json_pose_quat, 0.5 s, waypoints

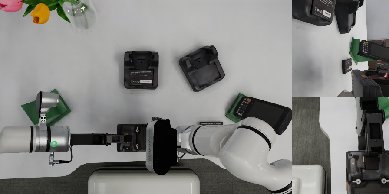R 271 -24 125, 1 43 -90, 100 -3 0, 60. L 271 49 138, -3 -91 -42, -1 -42 91, 32. Camera 296 -4 878, 10 -1 -99, -3 -100 0
{"right": {"position": [0.271, -0.024, 0.125], "rotation": [0.154, -0.702, -0.677, -0.158], "gripper": 0.060}, "left": {"position": [0.271, 0.049, 0.138], "rotation": [0.538, 0.843, -0.014, -0.009], "gripper": 0.032}}

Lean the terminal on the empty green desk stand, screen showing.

{"right": {"position": [0.271, -0.030, 0.134], "rotation": [0.151, -0.700, -0.680, -0.156], "gripper": 0.061}, "left": {"position": [0.271, 0.050, 0.141], "rotation": [0.536, 0.844, -0.014, -0.008], "gripper": 0.000}}
